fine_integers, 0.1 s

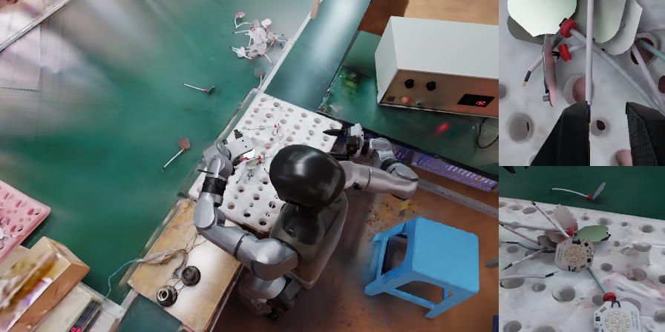R 82 -306 179, 90 43 -3, 43 -90 0, 82. L 289 -105 146, -2 -52 -85, -88 42 -24, 14. Camera -50 303 983, 30 -42 -86, -81 -58 0
8209,-30555,17920,-20072,-4529,-19407,8186,28913,-10525,14649,13997,-23873,6586,1378

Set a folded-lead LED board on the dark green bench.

8225,-30563,17913,-20072,-4527,-19407,8204,29452,-10166,14789,14081,-24480,6207,1483
